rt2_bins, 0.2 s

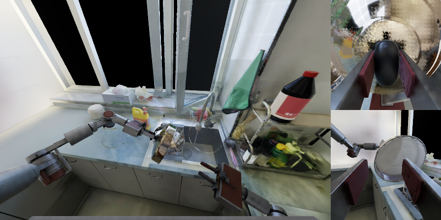R 301 -154 465, 46 86 22, 88 -47 -1, 42. L 497 93 475, -26 -90 -34, -87 6 49, 26. Base. Camera 55 0 972, 82 2 -58, 1 -100 -3

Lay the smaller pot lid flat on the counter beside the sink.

0 128 128 128 128 128 128 127 131 135 129 136 127 128 255 128 128 128
